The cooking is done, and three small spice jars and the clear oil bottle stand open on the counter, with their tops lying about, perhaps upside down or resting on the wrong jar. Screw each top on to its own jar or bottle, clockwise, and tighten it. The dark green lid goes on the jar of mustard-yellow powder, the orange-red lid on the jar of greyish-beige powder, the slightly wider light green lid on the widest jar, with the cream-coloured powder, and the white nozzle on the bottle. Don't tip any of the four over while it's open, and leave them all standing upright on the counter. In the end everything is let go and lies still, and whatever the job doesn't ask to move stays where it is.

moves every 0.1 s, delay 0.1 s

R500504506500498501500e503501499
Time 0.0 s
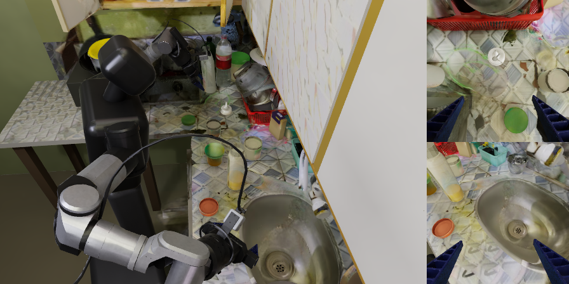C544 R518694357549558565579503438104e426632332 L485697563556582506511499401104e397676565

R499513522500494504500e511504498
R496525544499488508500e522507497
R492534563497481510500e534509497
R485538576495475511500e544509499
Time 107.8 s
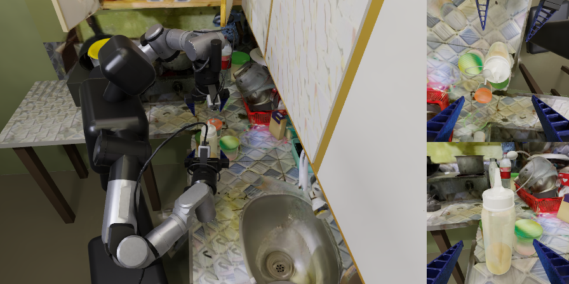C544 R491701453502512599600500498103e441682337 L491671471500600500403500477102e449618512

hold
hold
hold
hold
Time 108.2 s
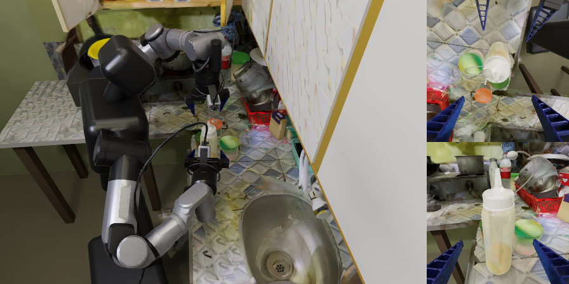C544 R491701453502512599600500498103e441682337 L491671471500600500403500477102e449618512

done
